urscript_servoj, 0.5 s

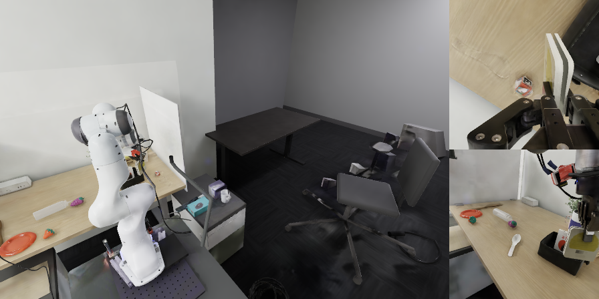R joints 2 13 -24 -122 -5 143 33, 561 -235 179, 9 -18 -98, 77 63 -5, 14. Camera -762 91 958, 68 -56 -48, -64 -77 0
servoj([0.0433, 0.2331, -0.4133, -2.1271, -0.0886, 2.4955, 0.5696])
rq_move(214)

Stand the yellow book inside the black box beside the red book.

servoj([0.1601, 0.3610, -0.4099, -1.9570, -0.0482, 2.3679, 1.1046])
rq_move(255)
